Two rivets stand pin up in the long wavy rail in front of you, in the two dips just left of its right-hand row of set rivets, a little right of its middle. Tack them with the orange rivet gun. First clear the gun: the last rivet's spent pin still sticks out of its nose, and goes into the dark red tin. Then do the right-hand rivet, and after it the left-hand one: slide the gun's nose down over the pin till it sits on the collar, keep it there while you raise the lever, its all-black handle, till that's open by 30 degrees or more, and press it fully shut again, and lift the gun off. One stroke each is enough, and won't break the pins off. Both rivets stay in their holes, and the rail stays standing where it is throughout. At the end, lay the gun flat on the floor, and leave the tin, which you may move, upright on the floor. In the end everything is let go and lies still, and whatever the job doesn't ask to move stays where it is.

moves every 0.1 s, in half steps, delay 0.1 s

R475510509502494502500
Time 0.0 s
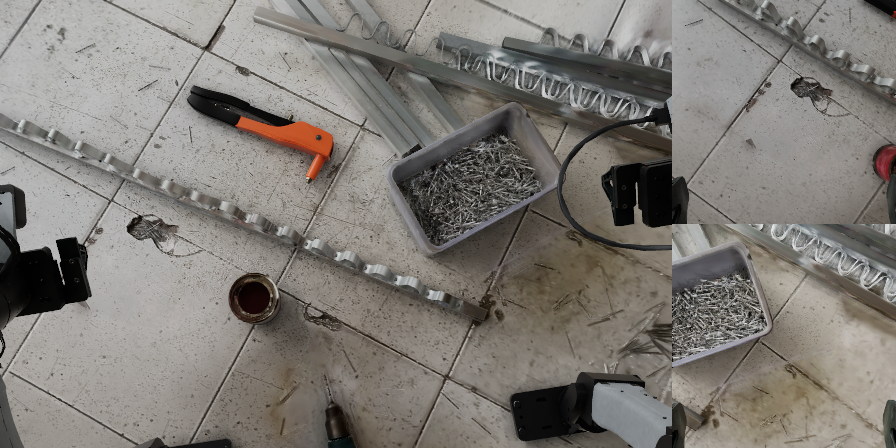C577 R596684312493589545598499518098 L421684286493589545598499517098

R447520517504486502500
R424528524504480502495
R419526530507480505495
R421522534509482505500
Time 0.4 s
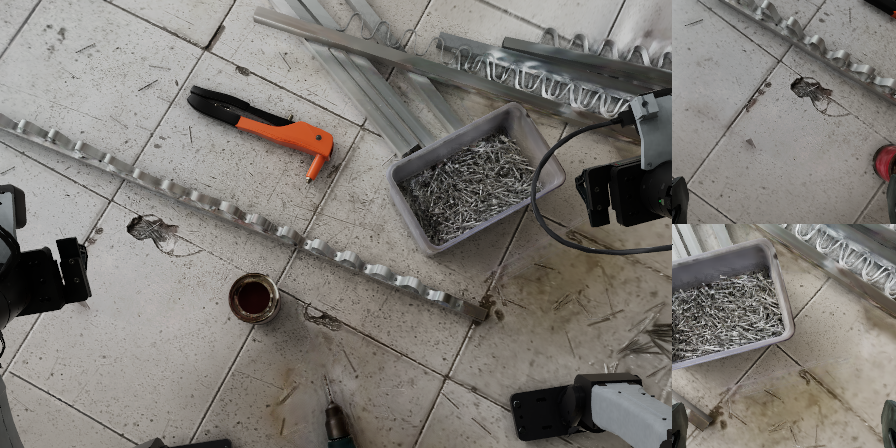C577 R586688314487589543596500529094 L421684286493589545598499517098

R444516531509488505500
R439518532507488505500
R435522536507486505500
R419528536507482505500
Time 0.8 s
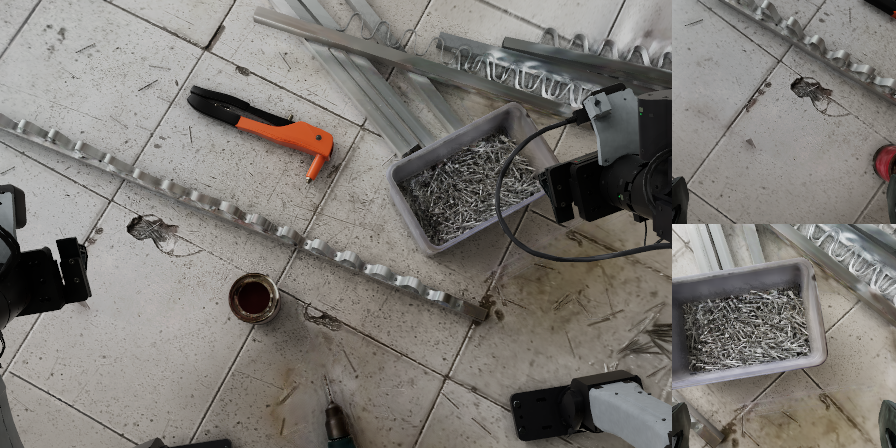C577 R576692318482588544593501537094 L421684286493589545598499517098

R435524532505486505500
R437522532507486505493
R433520536507486505493
R419526536507480505500
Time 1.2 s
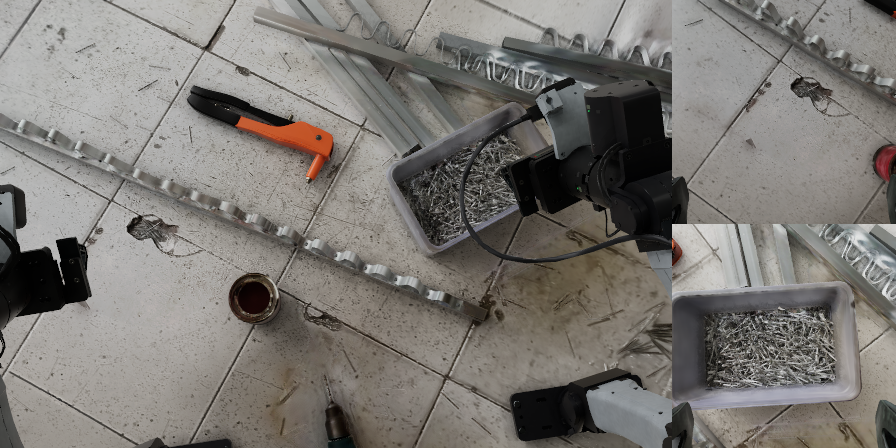C577 R566696321476587544589501546088 L421684286493589545598499517098

R434522530505484505500
R434524530507484507500
R428522529507482507500
R413526531507478507500
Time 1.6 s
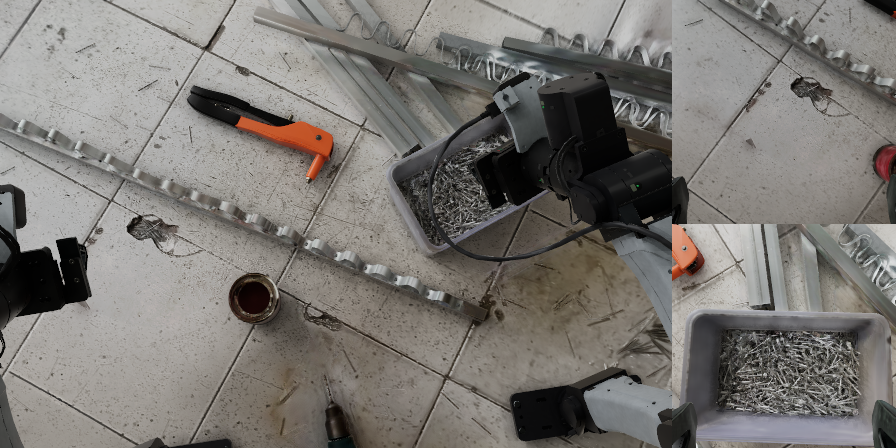C577 R555701325472585544585501553088 L421684286493589545598499517098

R426524527505482507500
R426522529505482507493
R424518528507480509493
R411524531507476509500
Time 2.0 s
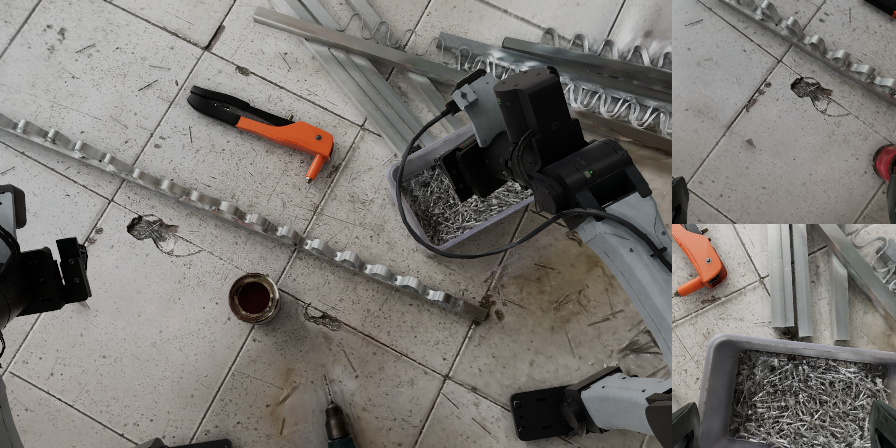C577 R545706329467585541580502560081 L421684286493589545598499517098

R424516526507478509500
R421508530509478509500
R417502534513476510500
R405504536513472512500
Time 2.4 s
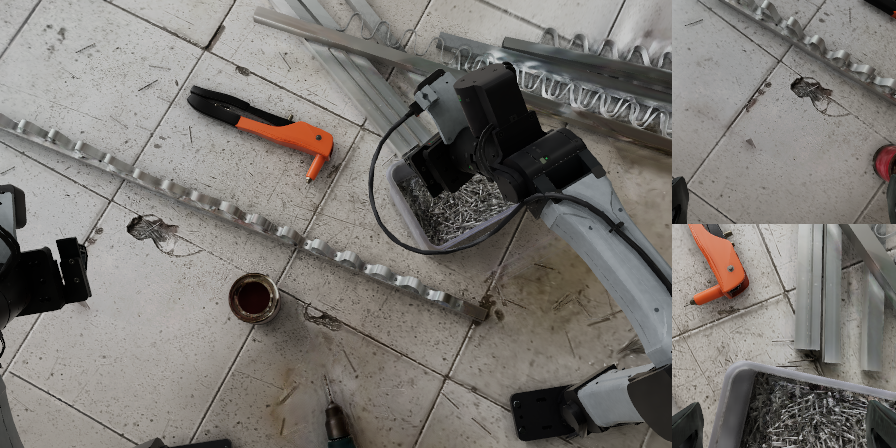C577 R534712333462584538574503568081 L421684286493589545598499517098

R420506528511476509500
R420508526509476509493
R418506528511476509493
R405508532511472509500
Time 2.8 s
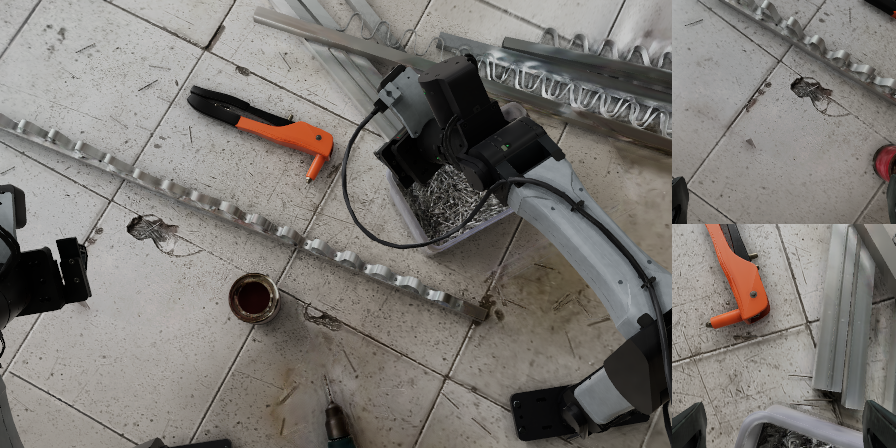C577 R524716336456582536566503575075 L421684286493589545598499517098

R420508526509476509500
R420510524509476509500
R418510526509476509500
R403512530509472509500
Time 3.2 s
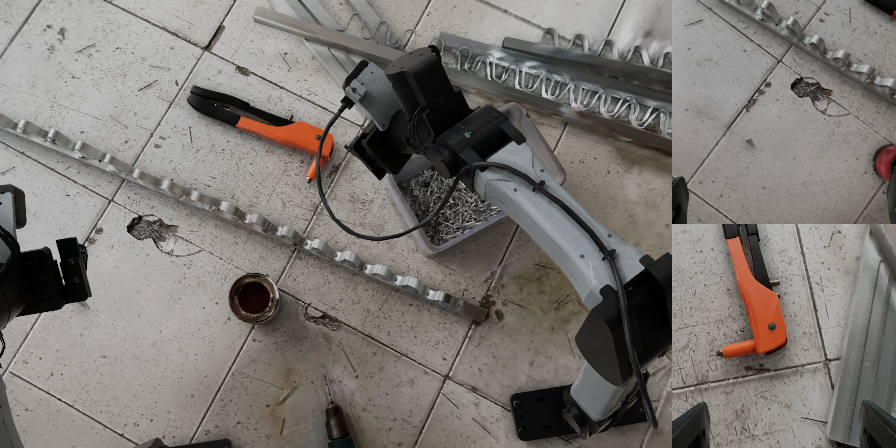C577 R513720341451580533559502581075 L421684286493589545598499517098

R419512522507476509500
R423520518505476507494
R423522516505476507494
R410526525507474509500
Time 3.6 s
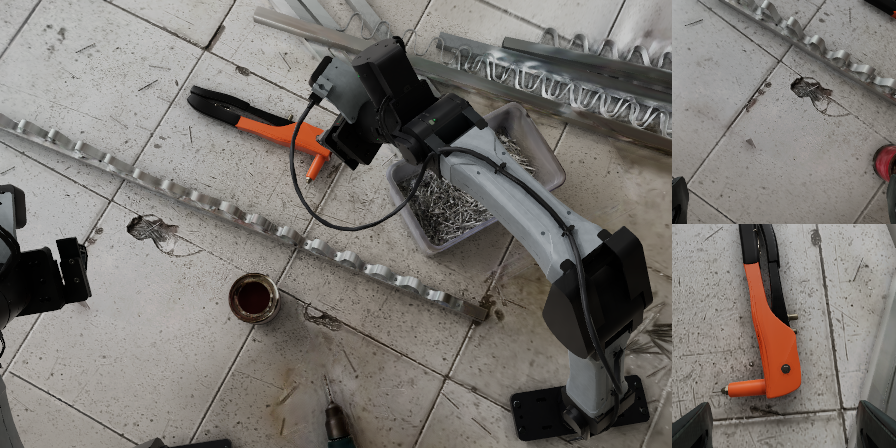C577 R502724345446579530550502586069 L421684286493589545598499517098

R426524515505478507500
R434540510503482506500
R442542511503486506500
R442544515505488507500
